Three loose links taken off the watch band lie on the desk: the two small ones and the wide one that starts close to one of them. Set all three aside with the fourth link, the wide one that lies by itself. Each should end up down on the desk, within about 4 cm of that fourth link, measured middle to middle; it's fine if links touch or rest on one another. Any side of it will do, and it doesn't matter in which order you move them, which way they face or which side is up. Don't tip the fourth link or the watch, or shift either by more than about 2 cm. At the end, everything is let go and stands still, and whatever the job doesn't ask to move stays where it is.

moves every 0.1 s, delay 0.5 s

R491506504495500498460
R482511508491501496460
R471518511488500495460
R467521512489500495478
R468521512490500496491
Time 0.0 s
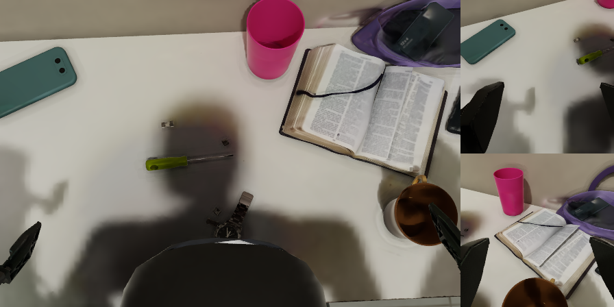C578 R567628269458526587590502543082e558631196 L430633262530557577594497466082e433632201

R468521512491500496500
R467522512490500496500e518490505
R465523512490500495500e531477506
R459523512489499498500
R458522512491500500500
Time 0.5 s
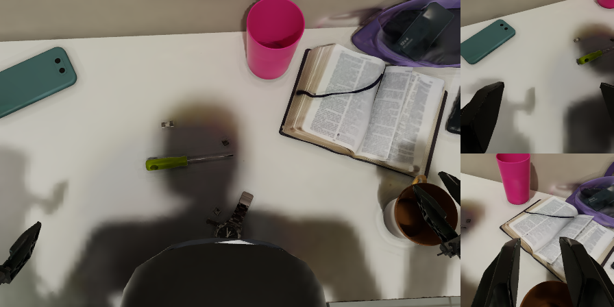C578 R556634273460539583590502543030e560630197 L430633262530557577594497466082e433632201

R460522511490500499500
R461526508489500498500
R462528507488500498500
R464531505486500497500
R464530505486499496500e485514545
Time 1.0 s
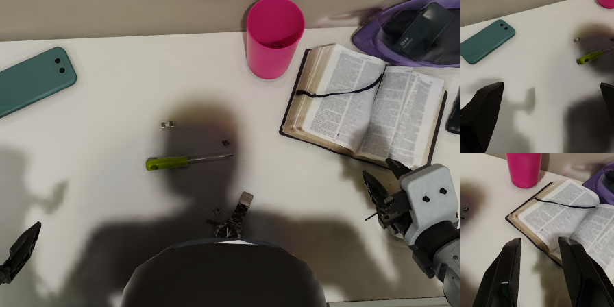C578 R542643280466552578591499541030e567628204 L430633262530557577594497466082e433632201

R464529506487498495500e485508542
R465528506487498495500
R463526508489499496500
R465526508489499495500
R466525509490499495500e475502529
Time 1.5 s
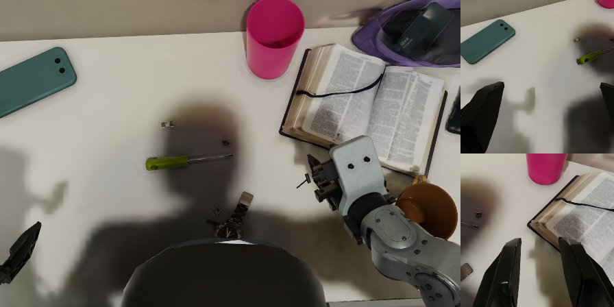C578 R526652286469563572592502539030e564636224 L430633262530557577594497466082e433632201

R478516506493499496500e487497521
R482513506494500497500
R479511505494499498500
R478510508494499498500
R482509507495499497500
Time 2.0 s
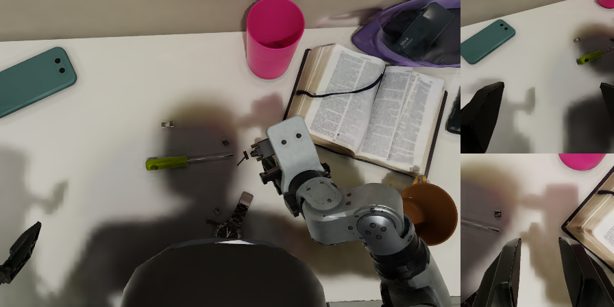C578 R511663290473575560592502539030e554639239 L430633262530557577594497466082e433632201

R487506506497500498500
R489503506498500498500
R490501506498499498500
R490500506498499498500
R491500504498499498500
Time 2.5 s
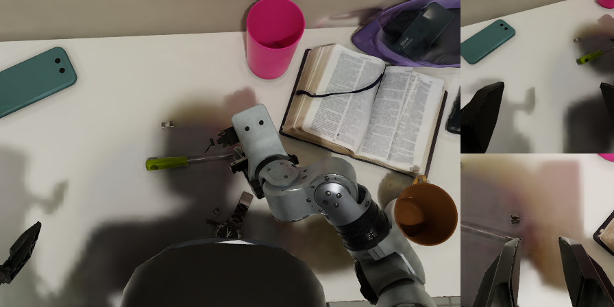C578 R504669292477582552592502539030e547638246 L430633262530557577594497466082e433632201

R490500504498499498500
R490500504498498498500
R490499503498498499500
R493498502
R493496502
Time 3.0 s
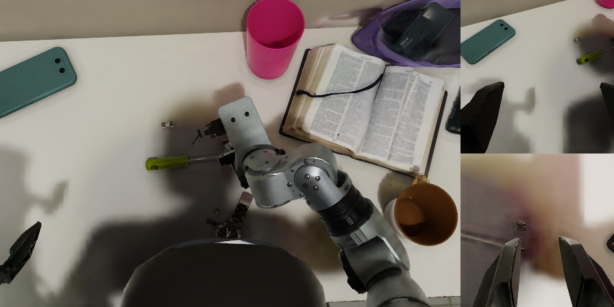C578 R501671294480586548593501537030e542637249 L430633262530557577594497466082e433632201

R494495502
R494494502
R494494502
R494494502
R495495501
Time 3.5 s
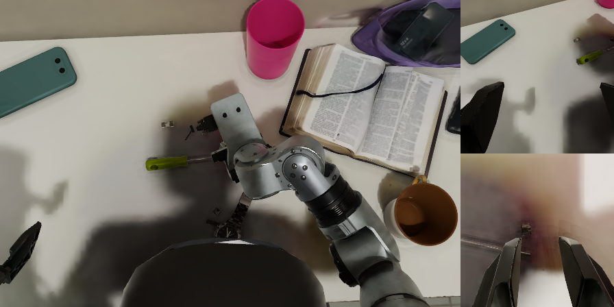C578 R500673294483588545593500536030e540636251 L430633262530557577594497466082e433632201

R496496501
R498498501
R499499501
hold
hold
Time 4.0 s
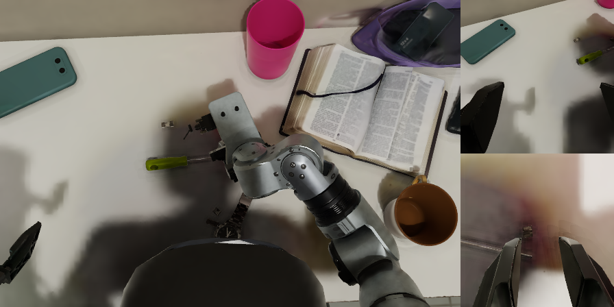C578 R499672295482587545593500537030e539636251 L430633262530557577594497466082e433632201

R497505502
R494510503
R494513505
R497510504
R500509502
R501508501
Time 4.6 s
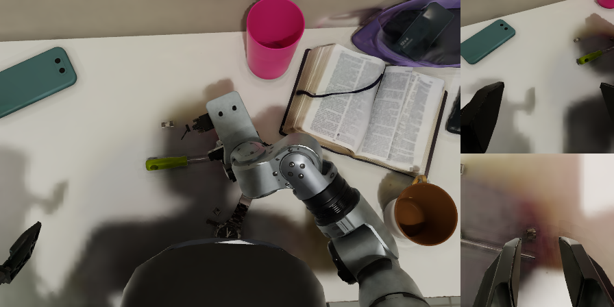C578 R497672295480587545592501539030e539636252 L430633262530557577594497466082e433632201

R501509501
R503507501
R503507500
R503508499
R504509498
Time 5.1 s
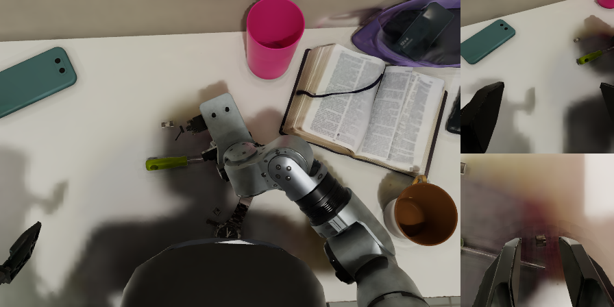C578 R495676295480587545592501539030e538636252 L430633262530557577594497466082e433632201

R504507499
R504506499500501499489
R505506498499501499489
R504506498498500499493
R503506497
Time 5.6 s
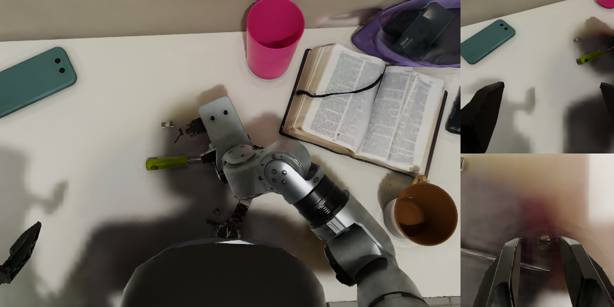C578 R494678295480587545592501539030e538636252 L430633262530557577594497466082e433632201

R503506496
R503505496
R504505496498500498481
R504505497499500498481
R502505496498500499492
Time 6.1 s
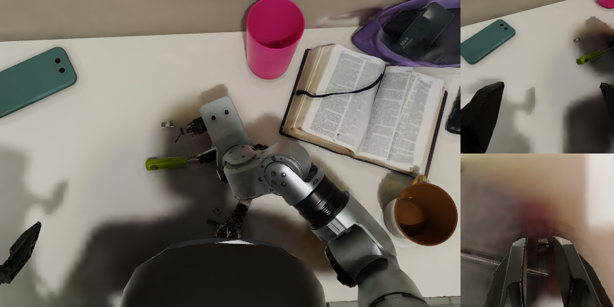C578 R495678296480586546592501538020e538636251 L430633262530557577594497466082e433632201

R501505496498500500493
R501505496498500500493
R501505496498500500493
R501505496
R501505496
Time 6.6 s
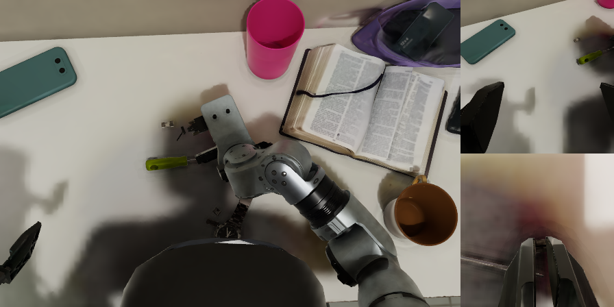C578 R496678296481586547593500538008e538636252 L430633262530557577594497466082e433632201

R501505496
R502505496
R502505496
R501505496
R501505496
R502505496
R502505496
R502505496
R501505496
R501505496
R502505496
R500495498
R499484500
R486475504498495500494
R473468511501491501494
R463479512500488501493
R465494509499490500493
R471503509500492499494
R477507509501492499494
R483509509501492500494
R486509508501493500494
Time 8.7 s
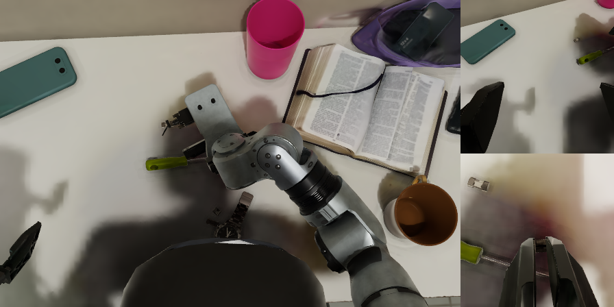C578 R488669298476587543588500547008e533632257 L430633262530557577594497466082e433632201

R491505507502496500494
R495504506502498500494
R497504505
R498504505
R498502505503500501494
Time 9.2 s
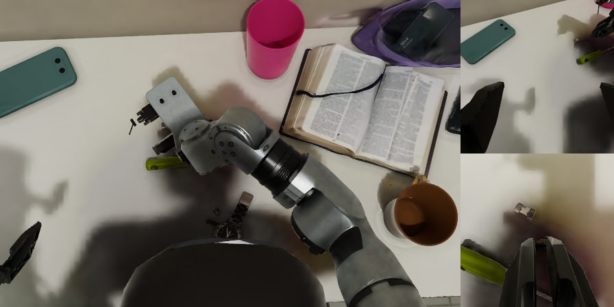C578 R477673300471588537581502559008e526625262 L430633262530557577594497466082e433632201

R498502505503500501494
R498503504
R499504505
R498502504
R498499504502501500514
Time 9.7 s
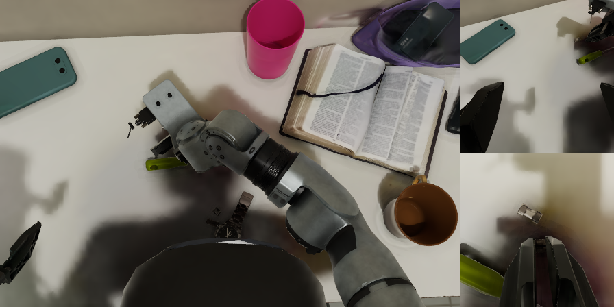C578 R476676300470588537579501561008e524624262 L430633262530557577594497466082e433632201

R500499503501500500510
R501499503501500499507
R502499503
R503499504
R501499503
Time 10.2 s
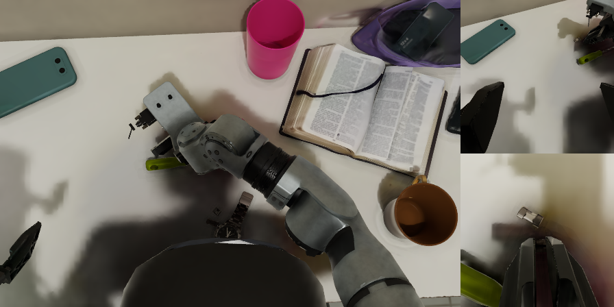C578 R476678300469587538579502561010e524625261 L430633262530557577594497466082e433632201

R501499502
hold
hold
hold
hold
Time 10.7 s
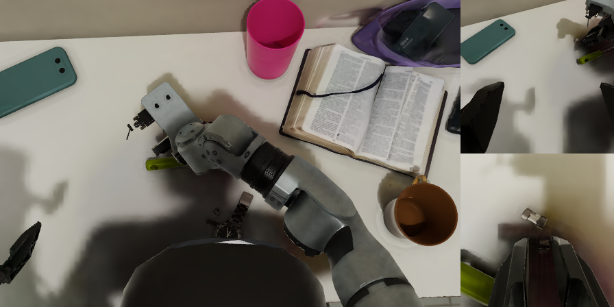C578 R475678300469587537579502561017e523624261 L430633262530557577594497466082e433632201

R499497500
R499494500
R498492500
R498491501
R497490500499492502505
R497488500500484503505
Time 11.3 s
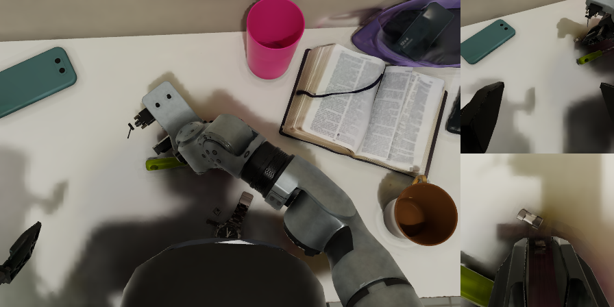C578 R476678301470588538579500561017e523624261 L430633262530557577594497466082e433632201

R498487496500478502500
R499488493500476501500
R501488488500476501500
R503489485500476501500
R504491481500475501500
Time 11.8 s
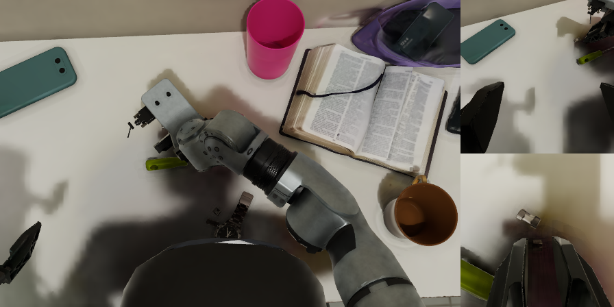C578 R476675301467587536575501567021e525623263 L430633262530557577594497466082e433632201

R504493479500475501500
R505495478500475502500
R506495477500476502500
R506495477500476502500
R506496477500476502500
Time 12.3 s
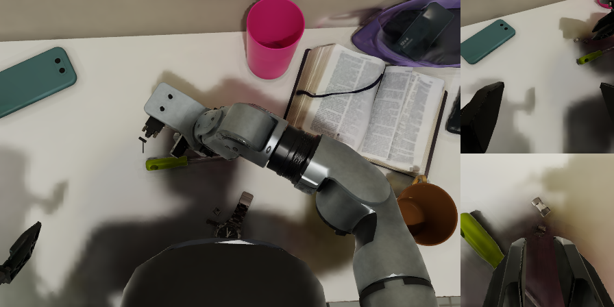C578 R479670297456587522547501588021e533618266 L430633262530557577594497466082e433632201

R506496477501476503500
R506496477501476503500
R506496477501475503500
R506496478501475502500
R507497480500476502500
